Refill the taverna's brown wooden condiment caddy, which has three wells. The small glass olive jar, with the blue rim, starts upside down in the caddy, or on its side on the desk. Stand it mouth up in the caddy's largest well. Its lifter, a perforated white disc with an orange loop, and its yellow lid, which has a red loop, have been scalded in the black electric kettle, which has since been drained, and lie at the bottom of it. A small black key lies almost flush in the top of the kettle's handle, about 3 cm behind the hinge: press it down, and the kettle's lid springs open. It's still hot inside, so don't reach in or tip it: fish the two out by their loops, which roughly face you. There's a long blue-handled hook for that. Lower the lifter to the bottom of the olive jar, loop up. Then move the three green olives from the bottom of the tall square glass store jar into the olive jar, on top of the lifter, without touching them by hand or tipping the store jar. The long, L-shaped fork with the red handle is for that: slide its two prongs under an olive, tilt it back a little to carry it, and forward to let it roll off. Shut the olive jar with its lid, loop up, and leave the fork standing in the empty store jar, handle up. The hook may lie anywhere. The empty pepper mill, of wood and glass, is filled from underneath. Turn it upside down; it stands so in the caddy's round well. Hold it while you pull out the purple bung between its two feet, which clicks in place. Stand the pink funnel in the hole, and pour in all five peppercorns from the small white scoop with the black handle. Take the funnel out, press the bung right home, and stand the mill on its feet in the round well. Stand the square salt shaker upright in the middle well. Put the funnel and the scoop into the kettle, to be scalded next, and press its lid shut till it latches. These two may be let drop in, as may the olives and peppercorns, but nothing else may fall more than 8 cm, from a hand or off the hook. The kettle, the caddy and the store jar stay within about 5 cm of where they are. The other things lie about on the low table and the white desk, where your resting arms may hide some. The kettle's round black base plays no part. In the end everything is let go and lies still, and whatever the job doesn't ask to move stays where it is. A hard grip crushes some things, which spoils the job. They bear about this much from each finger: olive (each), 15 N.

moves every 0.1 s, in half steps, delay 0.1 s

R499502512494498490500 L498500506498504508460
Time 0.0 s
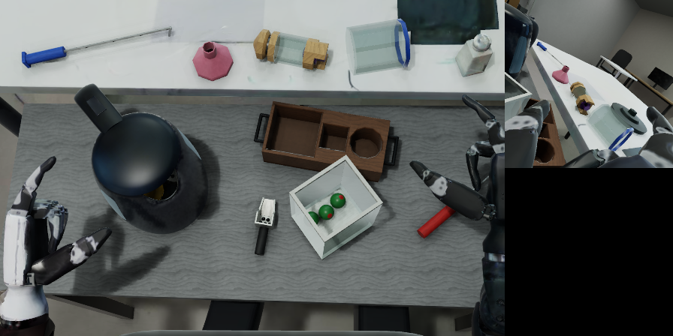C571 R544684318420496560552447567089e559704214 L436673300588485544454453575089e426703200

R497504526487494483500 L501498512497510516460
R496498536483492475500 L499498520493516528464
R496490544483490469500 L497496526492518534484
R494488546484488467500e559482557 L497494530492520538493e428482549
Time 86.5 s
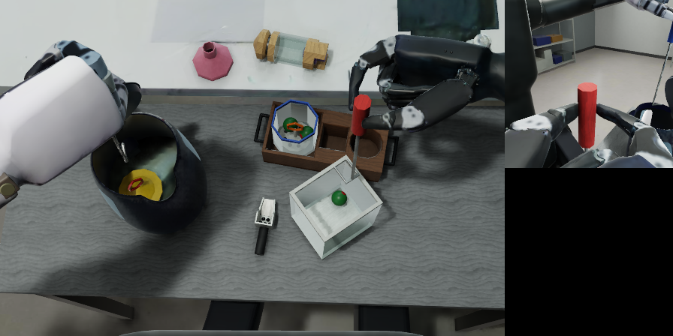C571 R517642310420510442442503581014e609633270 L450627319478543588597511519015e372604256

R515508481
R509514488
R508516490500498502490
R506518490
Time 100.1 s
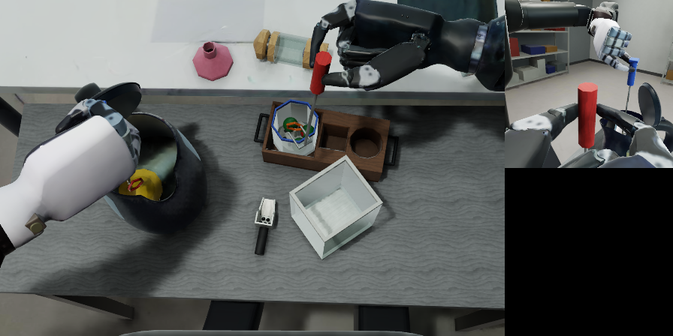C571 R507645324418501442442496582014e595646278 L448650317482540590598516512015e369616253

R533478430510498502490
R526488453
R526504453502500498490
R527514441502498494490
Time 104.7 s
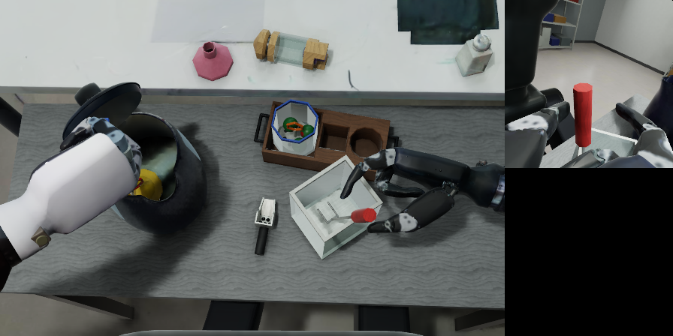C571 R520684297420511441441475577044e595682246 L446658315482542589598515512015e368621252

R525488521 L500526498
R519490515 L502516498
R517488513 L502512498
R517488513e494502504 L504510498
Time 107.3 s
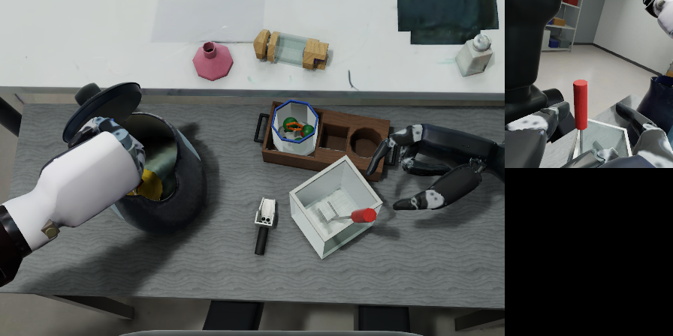C571 R527680303419510442441475577044e594682249 L445665319483544588598514512015e368626253

L500466508
L498462506
L504458504504504498490
L510454502504510496490
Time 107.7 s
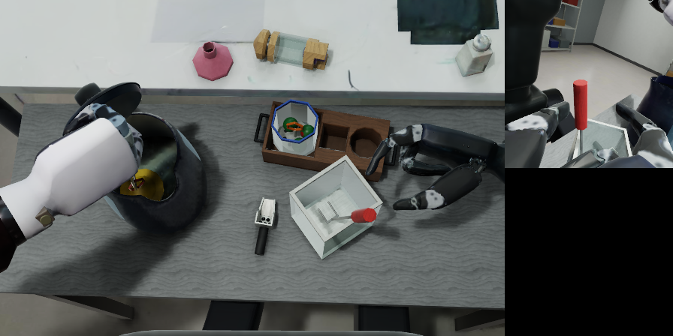C571 R527680303419510442441475577044e594682249 L446661321484544588598513512015e368624253

L520448501504516496490
L524444501506520496490
L518436503508520494490
L512434503506520494490
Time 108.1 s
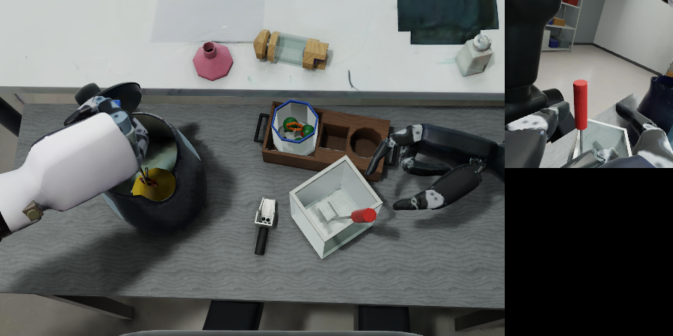C571 R527680303419510442441475577044e594682249 L451653319497544590600509498015e368620253

L496424506506520494490
L488416505506520494490
L480410507506518494490
L480410507506520494490
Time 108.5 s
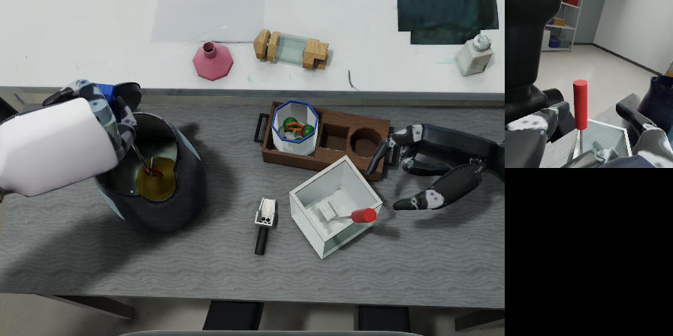C571 R527680303419510442441475577044e594682249 L452640318514543589598505482015e367614250

L480410507506520494490
L480412507506518494490
L486440507506508496490
L492468508e502482496
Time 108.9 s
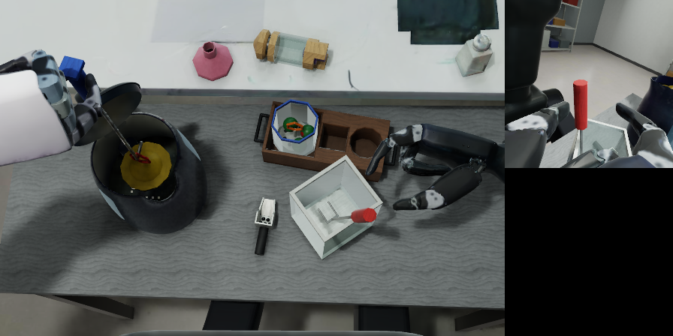C571 R527680303419510442441475577044e594682249 L449626319528541587595502468015e367610249

L496490502e502486496
L498494500
L498492500
L500492500
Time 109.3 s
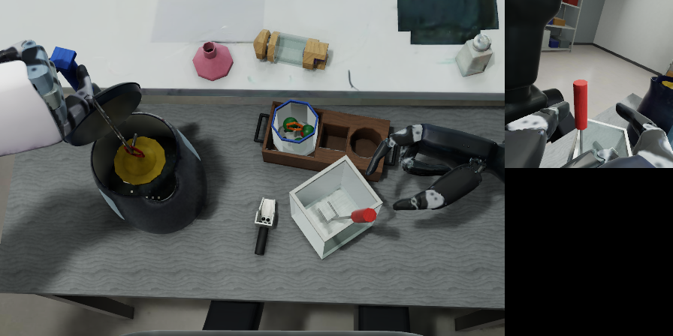C571 R527680303419510442441475577044e594682249 L449625319528541587595502468015e368608248

L500492500
L500496500
hold
hold
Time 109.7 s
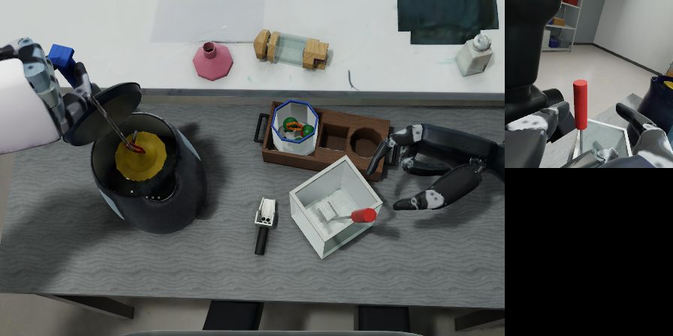C571 R527680303419510442441475577044e594682249 L448624319528540587595502468015e368608248

hold
hold
L500474500
L500446500
L521438511
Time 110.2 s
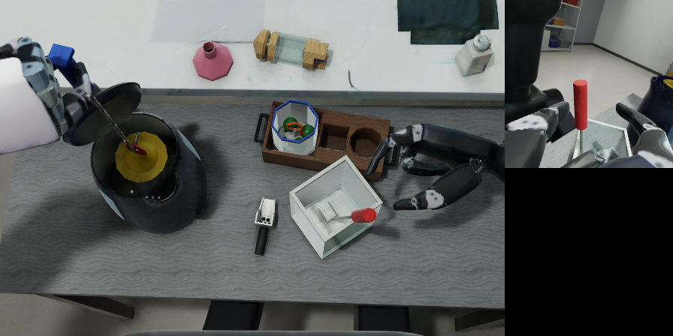C571 R527680303419510442441475577044e594682249 L449622319529541587595501468015e368607249

L539444522
L563470527
L573490529
L555500517e530472543
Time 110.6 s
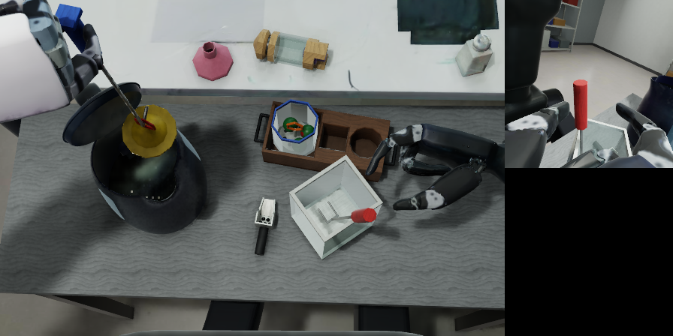C571 R527680303419510442441475577044e594682249 L456613323527539588595501470015e372602254

L555500519e532468539
L561498525
L553496518
L555500517
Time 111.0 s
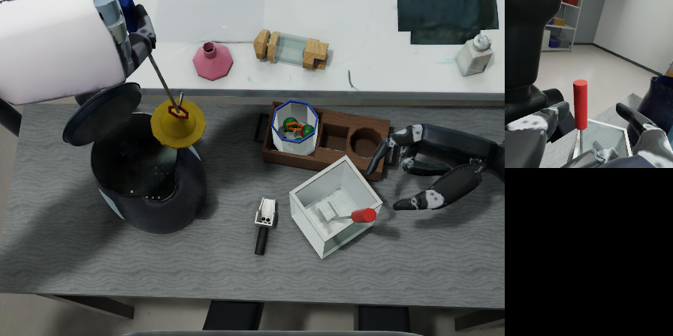C571 R527680303419510442441475577044e594682249 L465614327527540587595502469015e377599262

L561500525e544474546
L551502520e540470534
L553502520
L561500527
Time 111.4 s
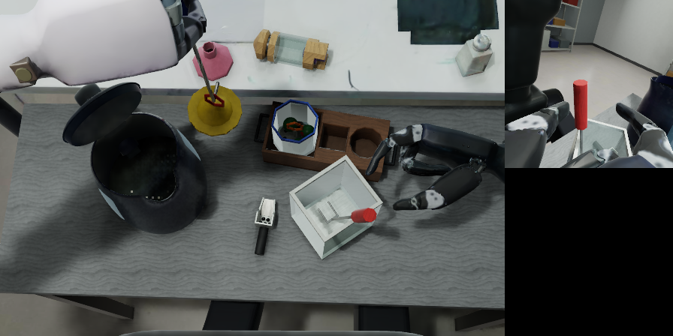C571 R527680303419510442441475577044e594682249 L476614331528540587595501468015e384595270

L551502520
L553516516
L557528523e548492540
L545526518e541490530
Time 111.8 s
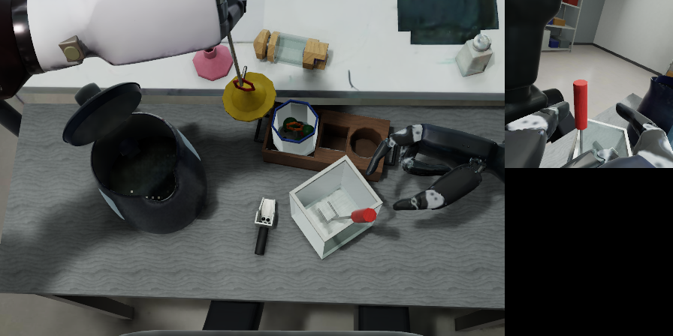C571 R527680303419510442441475577044e594682249 L485614335528539588595501469015e391594277

L539544512
L539550516
L531542513
L526558509
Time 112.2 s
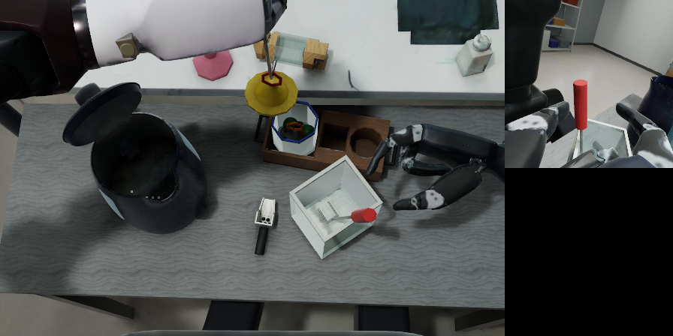C571 R527680303419510442441475577044e594682249 L492619338529538588595501469015e397594282

L527566513
L520554509
L518558503
L516554507
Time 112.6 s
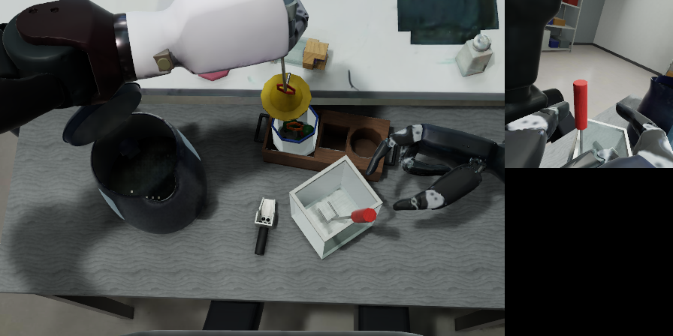C571 R527680303419510442441475577044e594682249 L496630340529539587595502468015e401600287

L512540505
L508542502
L504540502
L504540502
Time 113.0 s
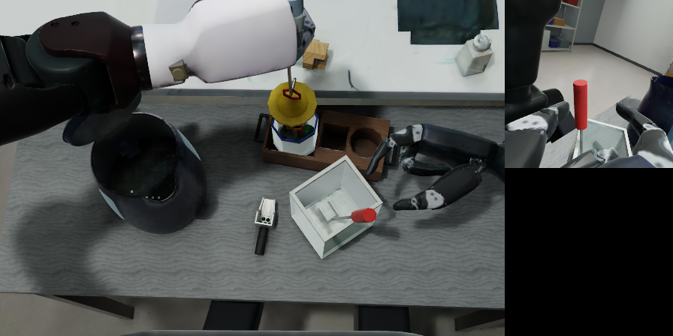C571 R527680303419510442441475577044e594682249 L498636340529539588595502468015e402604289

L502530500
L502524500
L502522502
L502524500
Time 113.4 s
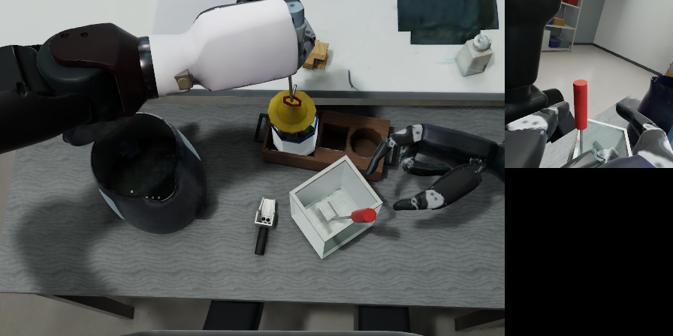C571 R527680303419510442441475577044e594682249 L498641341529539587595502468015e403607290

L502524500
L502522500
L502522500e500526504
L502520500e498524504
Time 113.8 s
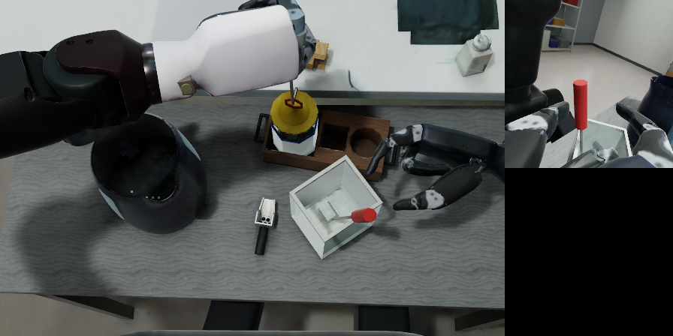C571 R527680303419510442441475577044e594682249 L498643341529539588595501468015e403609290

L502514500
L502510500
L502504500
L502504500
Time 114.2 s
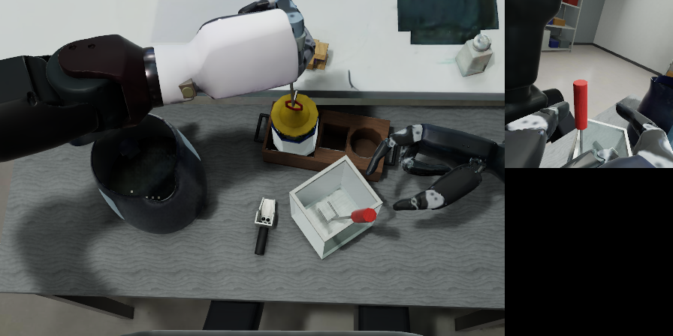C571 R527680303419510442441475577044e594682249 L498645341528539588595501469015e403611291

L502504500
L502504500
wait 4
L500506498
L500510498
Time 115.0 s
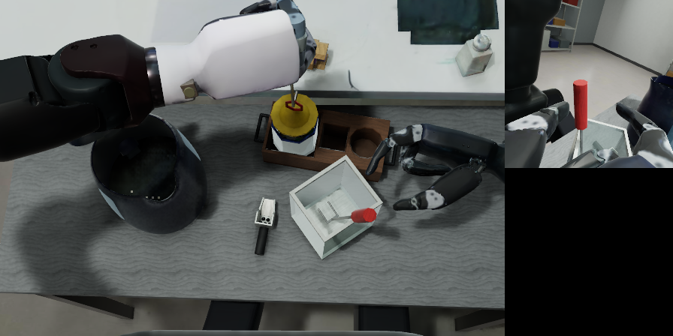C571 R527680303419510442441475577044e594682249 L499645341528539587595501469015e403612291

L500514498
L500518498
L502518498
L500518500
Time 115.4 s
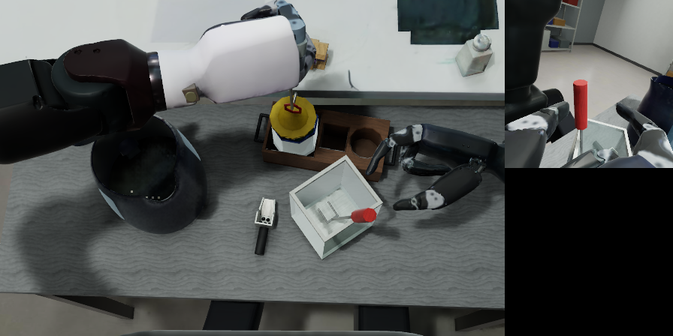C571 R527680303419510442441475577044e594682249 L499648341528539587595502468015e403613291

L500518500
L500518500
L500512500
L500512500e496520500
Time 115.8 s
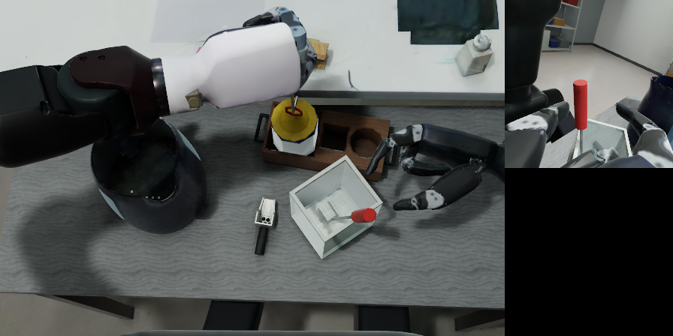C571 R527680303419510442441475577045e594682249 L499651341528539587595502468015e403616291

L500514500e496524500
L498514498
L498508498
hold
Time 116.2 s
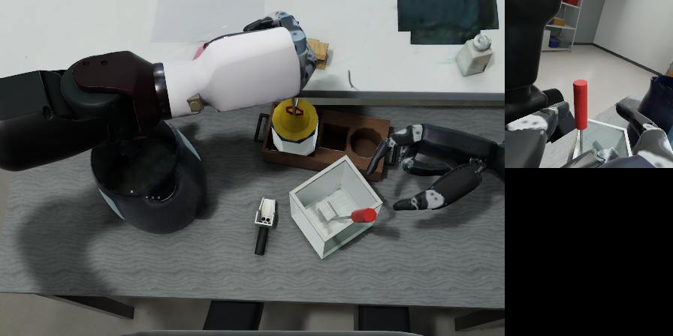C571 R527680303419510442441475577045e594682249 L499652341529539588595501468015e403618291

hold
hold
L496504492
L493506484
L493508476
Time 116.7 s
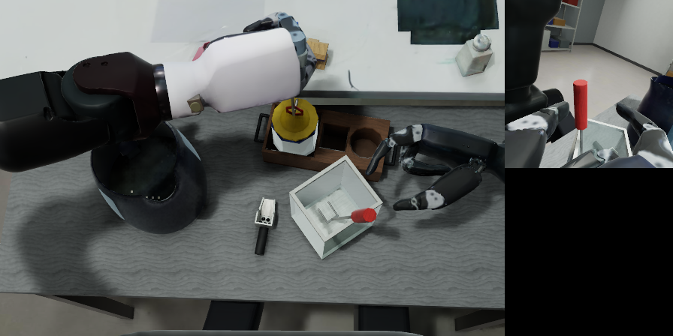C571 R527680303419510442441475577045e594682249 L499653340528539587595502468015e402619291

L491508476
L489506478
L489508478
L491498484
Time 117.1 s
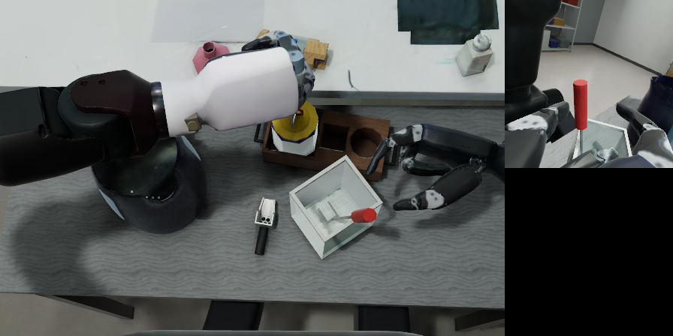C571 R527680303419510442441475577045e594682249 L498654336529539587595502468015e401619290

L494488490e488504493
L496476496e490498492
L496470498
L496460500
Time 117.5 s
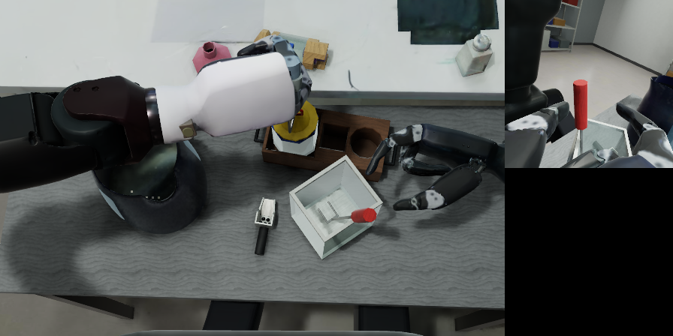C571 R527680303419510442441475577045e594682249 L497652334529539587595501468015e399619289

L498448502
L500458502
L500478500
L498496500
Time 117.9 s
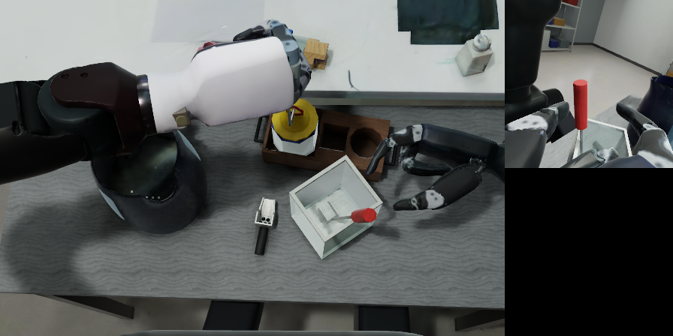C571 R527680303419510442441475577045e594682249 L497645334529539587595501468015e398615288

hold
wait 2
L492476502496496498490
L488454507492492494490
L481462513489482486490
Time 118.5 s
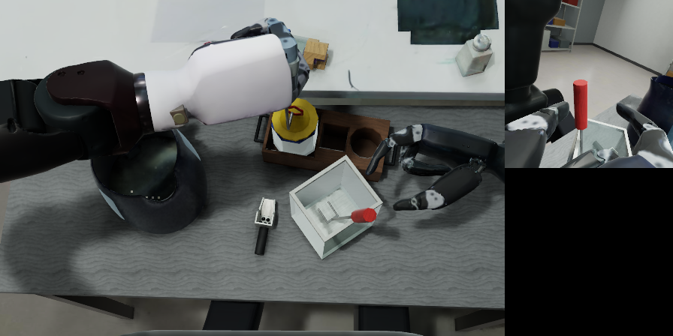C571 R527680303419510442441475577045e594682249 L496644334527542586595499470015e398615288

L475484517485476481490
L471508517479472479490
L469518517477472479490
L469516515479472479490
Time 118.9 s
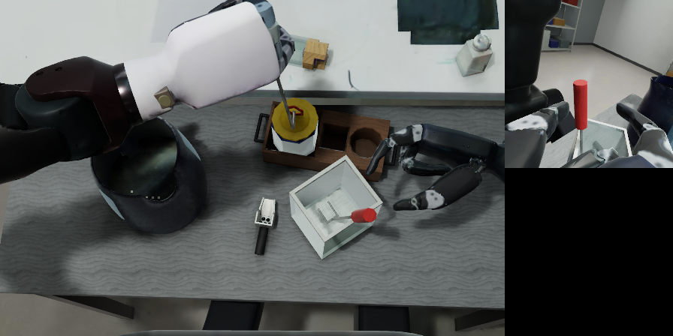C571 R527680303419510442441475577045e594682249 L491641337518549585598486487015e395615286

L469514517479472479490e484556491
L467518518477474479490e483562489
L465520518477474475490
L463524518477474477490
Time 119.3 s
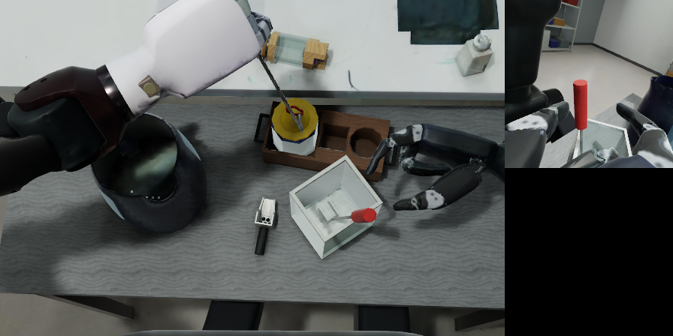C571 R527680303419510442441475577045e594682249 L485643341511559580596472508015e393623284

L459524520477472477490
L455524522477472477490e487566483
L453526524477474477490e489574480
L451532524475474475490
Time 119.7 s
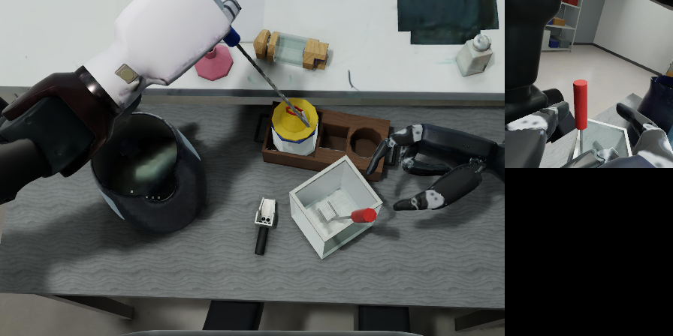C571 R527680303419510442441475577045e594682249 L476646345506569572587461530015e390631282

L451536524475474477490
L445534527475474477490e495560478
L443532527477474477490e497566476
L441538527475474475490
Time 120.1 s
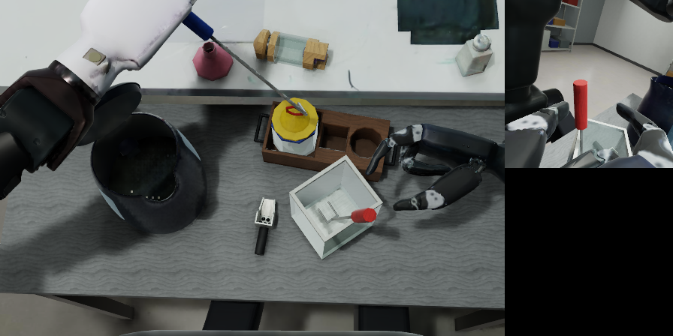C571 R527680303419510442441475577045e594682249 L468651349506578562576456548015e388640279

L441542527473474475490
L435540531475472477490e503554478
L435540531477472477490e509562480
L439546527477474475490
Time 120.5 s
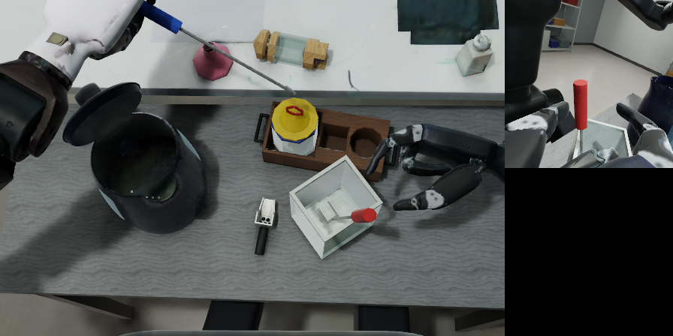C571 R527680303419510442441475577045e594682249 L455658355510587548556455570015e388649274

L441552523475476475490
L461534516485482487490e514542489
L461534518485482487490e520546491
L459542520481480479490
